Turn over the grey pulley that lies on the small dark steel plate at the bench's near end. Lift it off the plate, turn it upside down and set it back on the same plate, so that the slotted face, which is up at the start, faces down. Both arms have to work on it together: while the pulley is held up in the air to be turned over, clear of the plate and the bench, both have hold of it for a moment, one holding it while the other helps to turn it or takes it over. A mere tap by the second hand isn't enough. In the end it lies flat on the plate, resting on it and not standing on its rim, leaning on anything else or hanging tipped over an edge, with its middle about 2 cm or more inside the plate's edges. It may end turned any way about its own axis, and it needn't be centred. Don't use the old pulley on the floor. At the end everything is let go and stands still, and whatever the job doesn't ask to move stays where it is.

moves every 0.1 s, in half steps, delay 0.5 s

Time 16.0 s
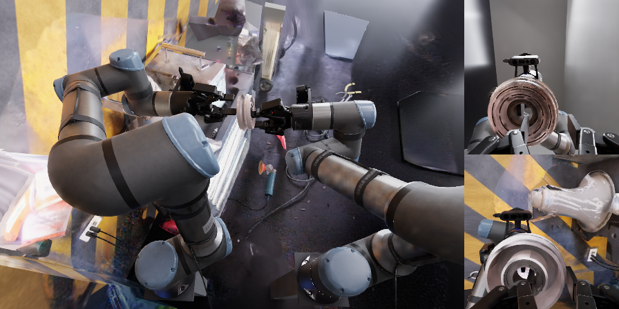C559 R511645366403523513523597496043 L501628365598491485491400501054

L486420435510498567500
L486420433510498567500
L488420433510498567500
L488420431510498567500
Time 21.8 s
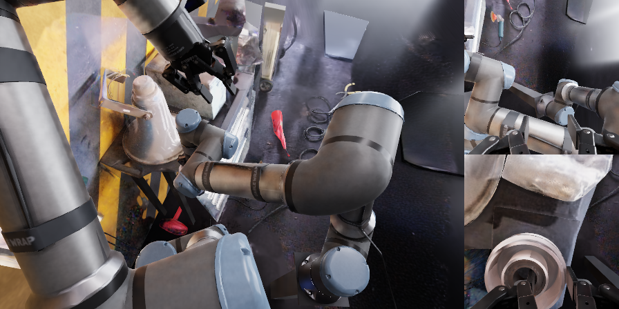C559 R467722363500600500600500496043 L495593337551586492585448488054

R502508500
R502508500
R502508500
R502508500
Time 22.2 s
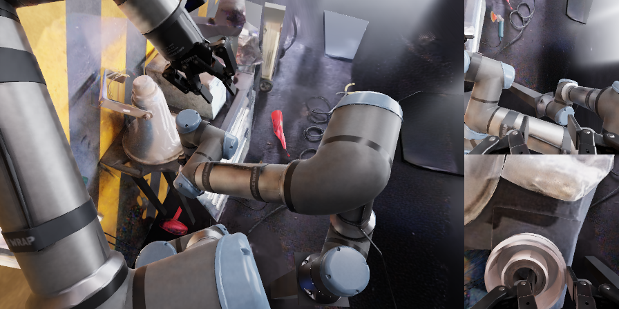C559 R467723363500600500600500496043 L495593337551586492585449488054

R502508500
R502510500
R500500500
hold
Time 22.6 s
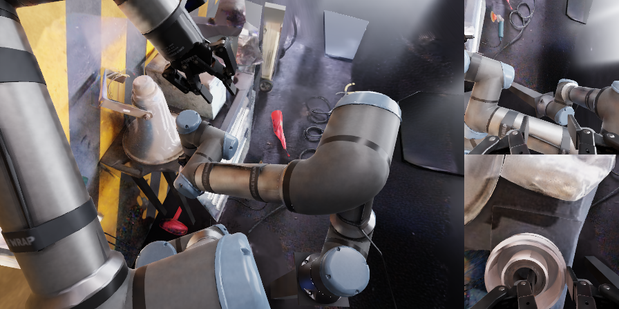C559 R467723363500600500600500496043 L495593337551586492585449488054

R502498500
R502496498
R502496498
R502498498
R502498500500500500514
R502496500500500500512
R502496500500500500512
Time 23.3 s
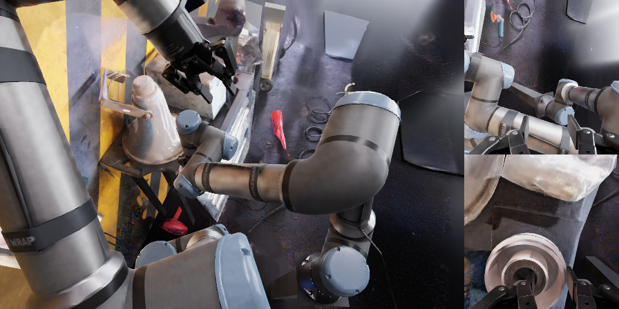C559 R467724363500600500600500496043 L495593337551586492585449488054

R502494500500500500512
R502486500500500500509
R502478500
R500454500
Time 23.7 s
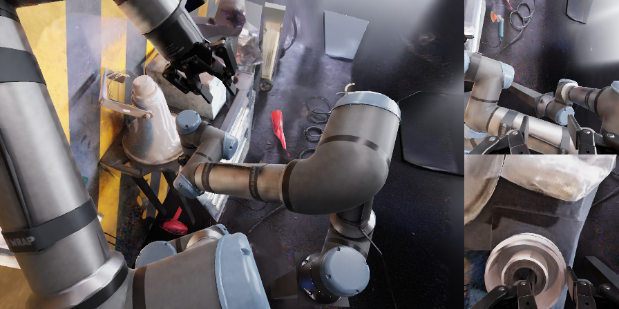C559 R467723363500600500600500496043 L495593337551586492585449488054

R500432500
R500414500
R500400500
R500404500
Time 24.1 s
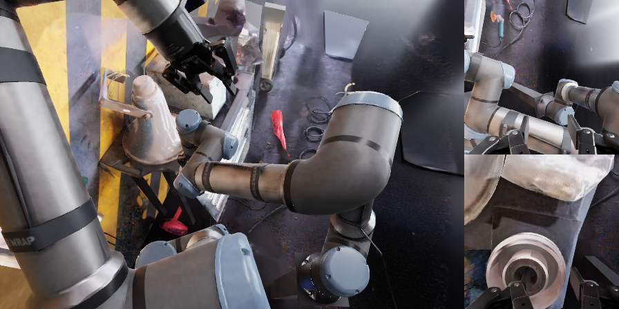C559 R467722363500600500600500496055 L495593337551586492585449488054

R500412500
R500438500
R500460500
R500480500
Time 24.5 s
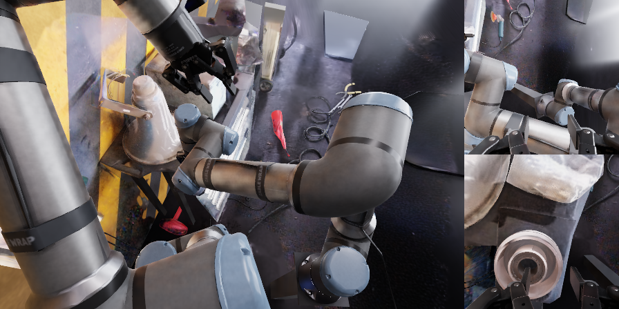C559 R467715363500600500600500496055 L495593337551586492585449488054

R500490500
hold
hold
R500504500
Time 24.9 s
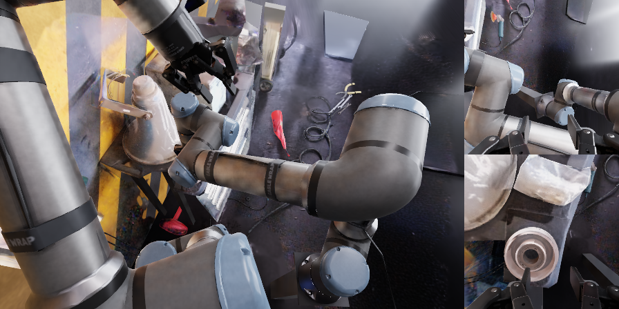C559 R467704363500600500600500496055 L495593337551586492585448488054

R500506500
R500506500
R500506500
R500506500
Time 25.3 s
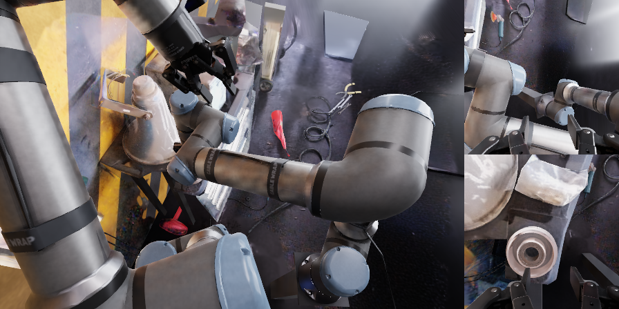C559 R467702363500600500600500496055 L495593337551586492585448488054

R500504500
hold
hold
hold
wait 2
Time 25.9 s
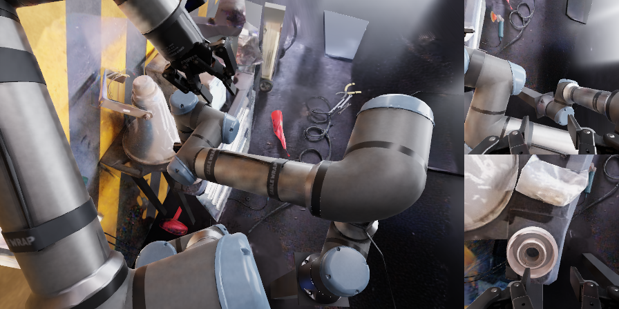C559 R467702363500600500600500496055 L495593337551586492585448488054

hold
hold
hold
hold
